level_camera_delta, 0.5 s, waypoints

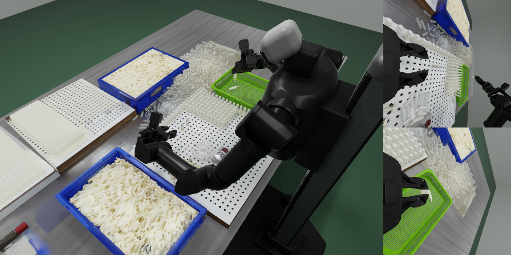R 272 927 1338, -13 74 66, 98 0 19, 13. L -102 990 916, 40 50 77, 88 0 -47, 35. Camera 1075, 0 73 69, 100 0 0

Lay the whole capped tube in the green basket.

R627620471446514489487 L500500500500500500501
